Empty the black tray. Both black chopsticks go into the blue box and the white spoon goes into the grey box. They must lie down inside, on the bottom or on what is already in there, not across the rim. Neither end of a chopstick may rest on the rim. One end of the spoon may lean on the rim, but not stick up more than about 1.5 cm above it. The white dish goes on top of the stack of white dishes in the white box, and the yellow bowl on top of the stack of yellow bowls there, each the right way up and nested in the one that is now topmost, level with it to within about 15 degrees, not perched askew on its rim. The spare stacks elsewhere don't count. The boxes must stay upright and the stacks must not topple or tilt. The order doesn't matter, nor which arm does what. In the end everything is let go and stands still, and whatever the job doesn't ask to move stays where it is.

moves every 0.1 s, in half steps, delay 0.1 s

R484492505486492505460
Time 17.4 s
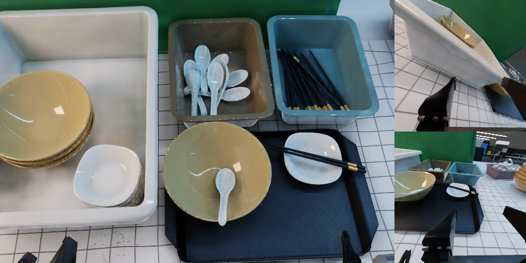C561 R578666297496535594599491508100 L437664289512533594582444510100

R465484510471486510460
R441470521455480518460
R422464528445480521468
R416472528443484519481
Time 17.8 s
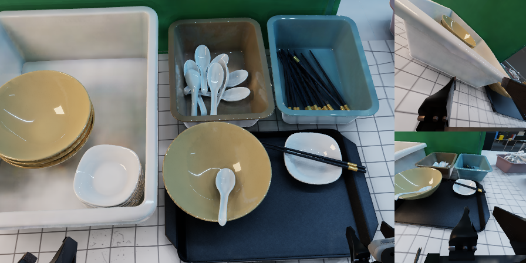C561 R572663298486551585599499517048 L437664289512533594582444510100

R429482524455494512493
R422484528454500506500
R402482533448506501500
R378480535444508499500
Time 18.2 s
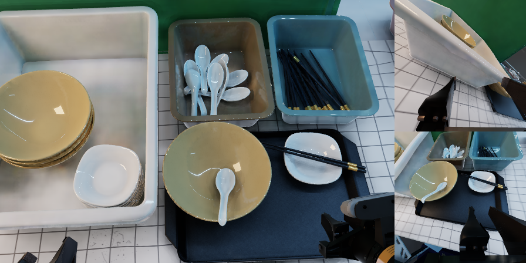C561 R557660303476572565597513521035 L437664289512533594582444510100

R362486529446514495500
R361492522450520491500
R361500513456526490500
R361504509463528488500
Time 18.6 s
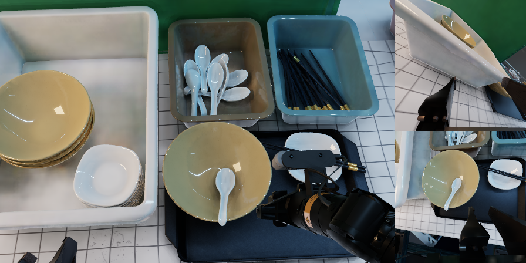C561 R534658308482589542598515510035 L437664289512533594582444510100

R380506502470526490500
R400508501476524491500
R444506497484516493500
R478504497492510496500
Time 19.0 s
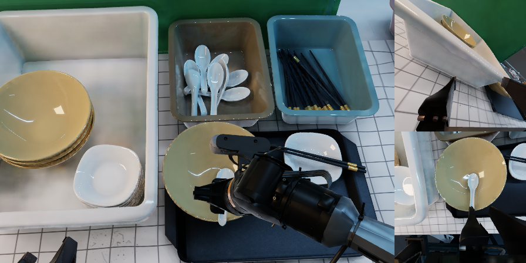C561 R514659309491595529599511495035 L437664289512533594582444510100

R498502496496504498500
hold
hold
hold
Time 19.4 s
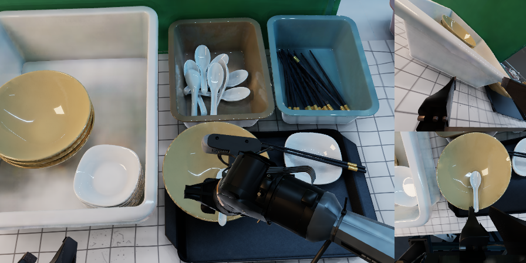C561 R512659309492596527599510493035 L437664289512533594582444510100

hold
R502528508494500492500
R503558516489500483500
R503576518489500485500
R505580520493500490500
R505568518496498496500
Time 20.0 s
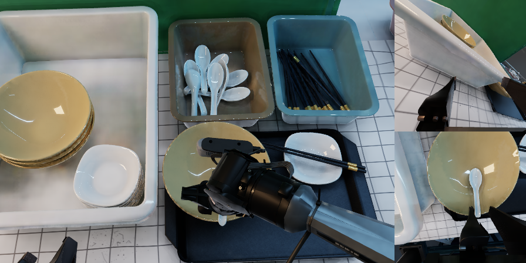C561 R512668310500598522600502491035 L437664289512533594582444510100

R501560516
R501548514
R501542512
R501526510
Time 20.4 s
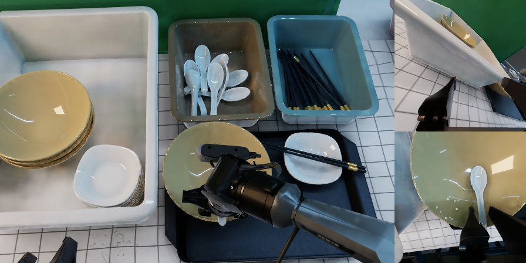C561 R512677312500598520600501491035 L437664289512533594582444510100

R504514506
R504506504
R504506504
R504504504
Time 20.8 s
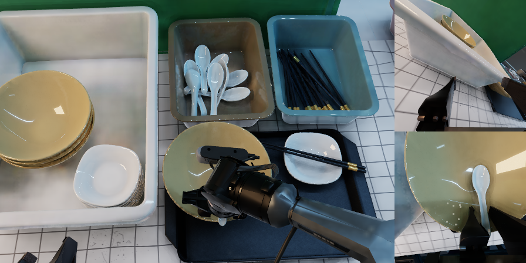C561 R512679313500598520600502491035 L437664289512533594582444510100

R504504504
R506504504
R506504504
R504504504
R504504504
R504504504
R504504504
R504504504
R504504502502498498465
R504504502502498498465
R504502502500500498480
R502502502500500500488
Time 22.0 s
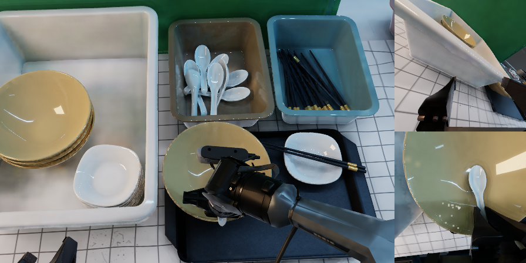C561 R512680313500598520600502492014 L437664289512533594582444510100

R502502502500500500488
R502502502500500500488
R504484502
R504466504
R506434506504500502490
R506402508510500507490
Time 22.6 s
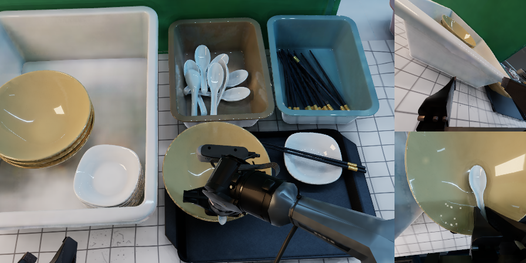C561 R512678314500598521600501492013 L437664289512533594582444510100

R506388504511500513490
R508388504513502513490
R506424502510502509490
R504458498504500504490
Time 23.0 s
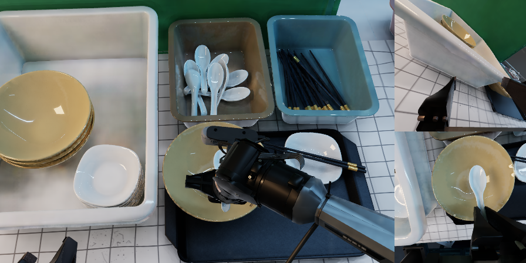C561 R513663315495596526599508492013 L437664289512533594582444510100

R504482498
R502488500
R502488500
R502488498
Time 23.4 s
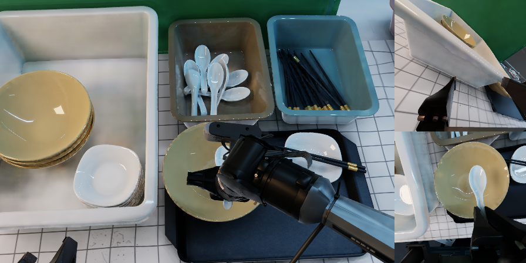C561 R513661315494596527599508493013 L437664289512533594582444510100

R500488498
R500488498
R500488498
R500488498
R500488498
R500488498
R500490498
R500494498
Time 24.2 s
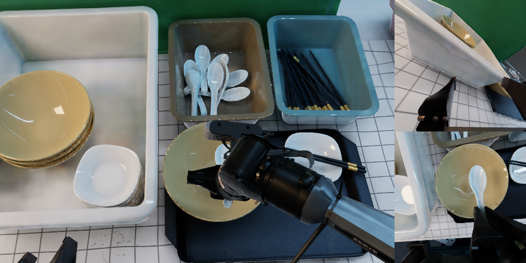C561 R513659315494596528599509493013 L437664289512533594582444510100

hold
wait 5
R498498536506500500490
R496496574510500499490
R500496616516498497490
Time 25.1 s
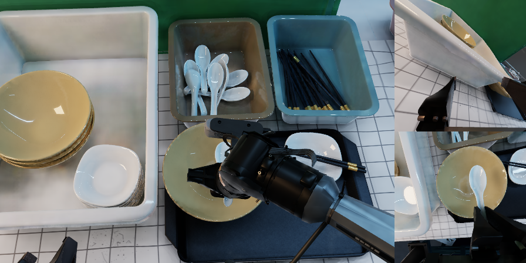C561 R513658317493596529599509493013 L437664289512533594582444510100

R502502642520498495490
R504506654522496495490
R505508659524494495490
R505512659526494495490
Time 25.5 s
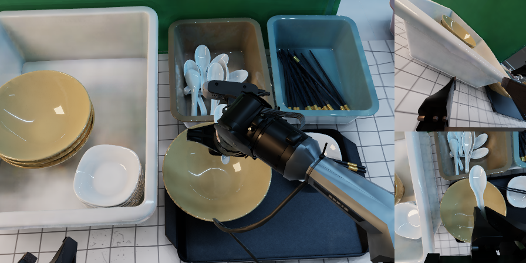C561 R513658342494592539600508495013 L437664289512533594582444510100

R505514661526492497490
R503522658528492498490
R501530658528492498490
R500546644526492497490
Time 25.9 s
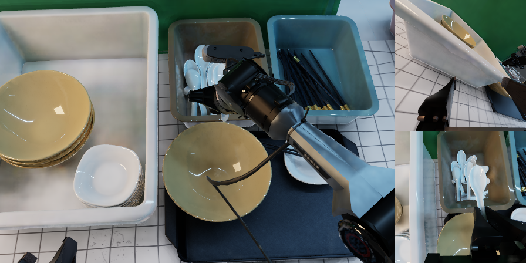C561 R513661364494587549600508499013 L437664289512533594582444510100

R501558632524492497490
R501570594516494497490
R501576560512494499490
R498572532508496500490
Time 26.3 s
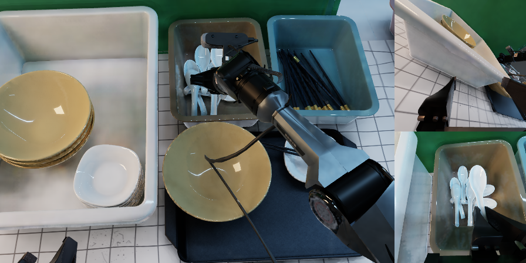C561 R514671383493582558600506503013 L437664289512533594582444510100

R497566518
R499546510
R502526506
R504512506
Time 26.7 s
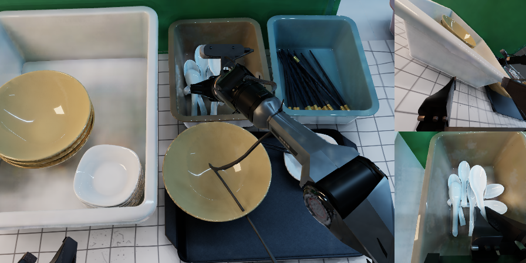C561 R513679385492580559600506506013 L437664289512533594582444510100

R502508506
R504508506
R504508506
R504508506
R504508506
R502508504
R502508504
R504508504
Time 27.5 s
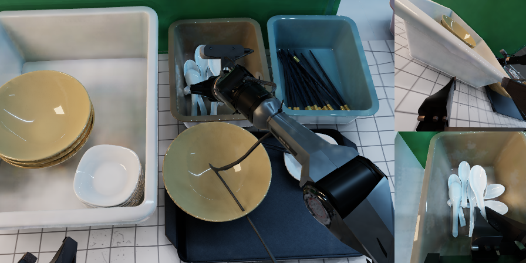C561 R513680385492580560600506506013 L437664289512533594582444510100

R504508504
R504508502
R504508502
R502508502
R502508502
R502508502
R502508502500502500531 L514492501499512512460
R502508502500502500531 L526484501499526524460
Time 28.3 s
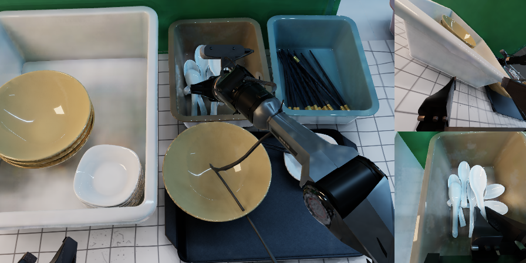C561 R513680385492580560600506505017 L437665289512533594582444510093

R502508502500502500523 L544472500498542536460
R502508502500500500505 L554462501500550544473
R504484494 L556458503501554550486
R507460486498498498500 L558460503501556552500
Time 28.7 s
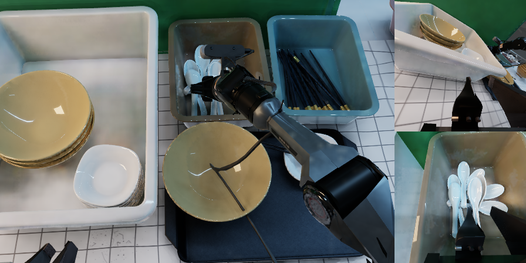C561 R513680385492580560600506505043 L445659289527539588592463487040

R519442475494488496500 L560462503501556552500
R530432466490478493500 L560462505503554552500
R546438458488464491500 L560466507505554554500
R559450453487458489500 L562468507505554554500
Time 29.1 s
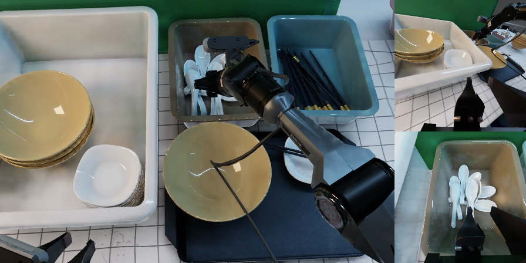C561 R516670382489581557599504513043 L454654290540546579591486462040

R567468448485452487500 L564472509505552554500
R569478444485450489500 L565476512507552556500
R573488438487448489500 L565484514509550557500
R576496436486448491500 L565488516509548557500
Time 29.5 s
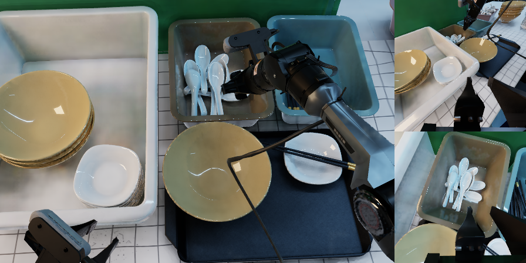C561 R527663374480586547593501538043 L465649291547557567576514436040

R582504432488448491500 L569496516511548559500
R586508433490448493500 L571502516511548559500
R590514431490446491500 L571510516513546559500
R592518431492446492500 L571518518513546559500
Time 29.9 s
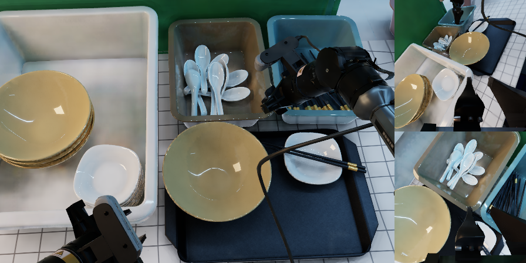C561 R544663363472590533576500565043 L478648294543570557543540419040

R592522427494444494500 L571528516515544561500
R594524425494442494500 L571536516515544561500
R592522423496442496500 L567546514515542561500
R588522421496442498500 L563552511515542561500
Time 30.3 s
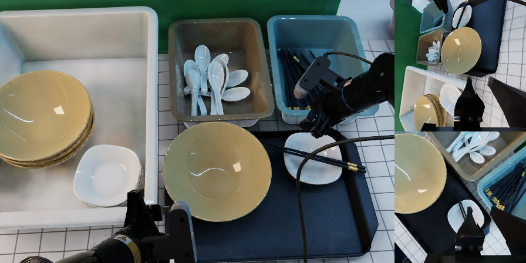C561 R561666352467592522552498585043 L491655297531579553505554416040

R574520426498448502500 L554550509513536553500
R560516433498454504500 L542548506512530545500
R530510456498472504500 L524528505506518528500
R509504474498486504500 L510512503503508514500
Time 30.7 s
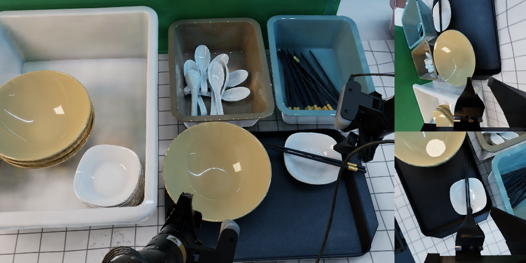C561 R573668342463592513529498596043 L498664298520583553476556421040

R497502488498496504500 L502502502502504506500
R494502492 L502500500
R494502492
R494502492
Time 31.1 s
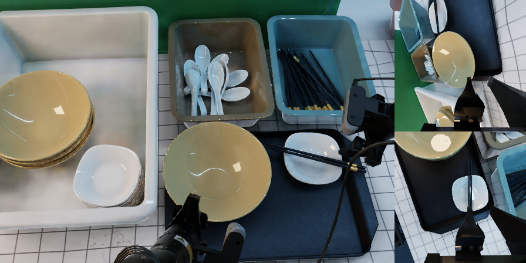C561 R573668341463592512527498596043 L499664298519583553475556421040

R494502492
R494502492
R494502492
R494502494
R496500496
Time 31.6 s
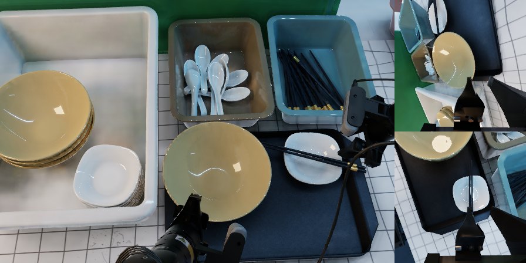C561 R573668341462592512528499596043 L499664298519583553474556422040

hold
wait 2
R486530501 L505522514500498502500
R470558502 L511546527
R463576510 L512560539
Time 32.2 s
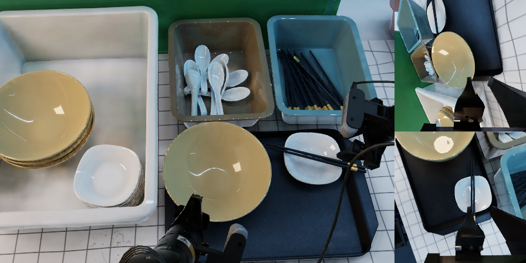C561 R571671339461592510528501596043 L499667299517583553472555422040

R461584518 L516562543
R467574518 L512554537
R473564517 L510548531
R477550513 L507538524
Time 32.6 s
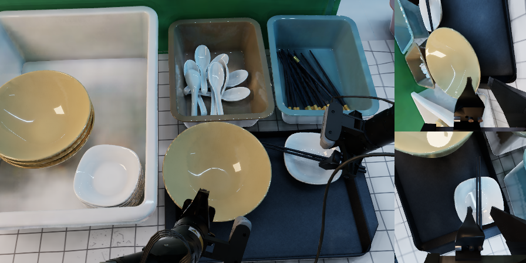C561 R566682341461592511528501596043 L502675305516583553472556422040

R481544511 L505534520
R488530507 L501522512
R494518508 L498514506
R496510506 L498508502
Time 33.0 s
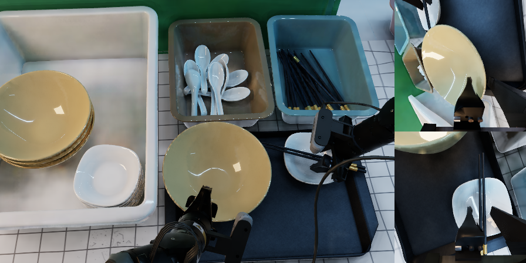C561 R564687342461591511528500596043 L503679308517583554472556422040

R496508504 L496506502
R496508504 L496506502
R498508504 L496506500
R498508504 L496506500
R498508504 L496506500
R498508504 L496506500
R498508504 L498506500
R496506504 L498504500
